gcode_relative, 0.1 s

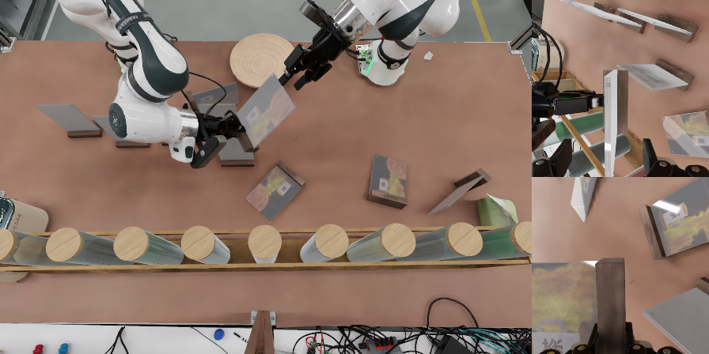R 446 -64 290, -32 63 -71, 31 -63 -71, 24. L 379 78 423, 31 -64 -71, -31 63 -71, 67. Camera 874 19 1046, -35 0 -94, -1 100 0

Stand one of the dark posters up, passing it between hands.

T1 G91 G1 X0.0 Y0.0 Z0.0 A0.0 B0.1 C-0.1 S0.0
T2 G91 G1 X1.4 Y-2.5 Z-3.4 A0.1 B-0.2 C0.1 S25.8
